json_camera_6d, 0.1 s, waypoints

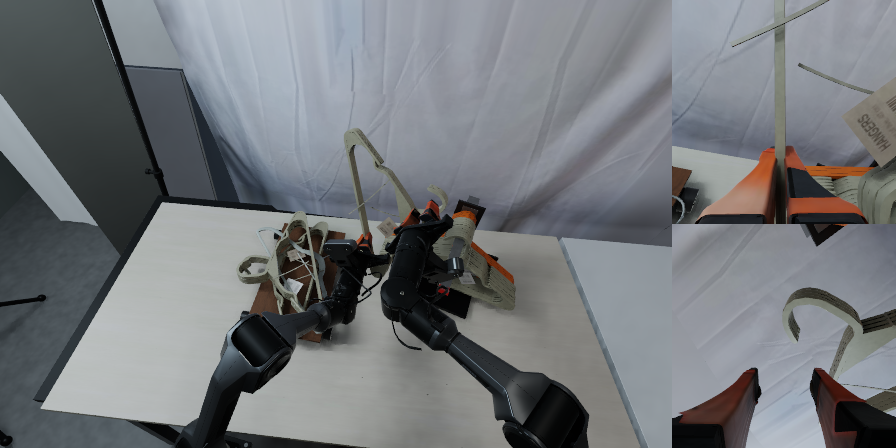R 184 -25 742, 36 -71 61, -56 36 75, 44. L 82 37 945, 35 -69 63, 86 -3 -50, 5. Camera 946, 2 -66 -75
{"right": {"position": [0.184, -0.025, 0.742], "rotation": [0.746, 0.609, 0.267, -0.561, 0.360, 0.745], "gripper": 0.044}, "left": {"position": [0.082, 0.037, 0.945], "rotation": [-0.365, -0.721, -0.589, 0.864, -0.026, -0.504], "gripper": 0.005}}

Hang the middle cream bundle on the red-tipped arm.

{"right": {"position": [0.180, -0.032, 0.755], "rotation": [0.649, 0.657, 0.384, -0.687, 0.289, 0.666], "gripper": 0.044}, "left": {"position": [0.117, 0.029, 0.922], "rotation": [-0.337, -0.581, -0.741, 0.881, 0.082, -0.465], "gripper": 0.000}}
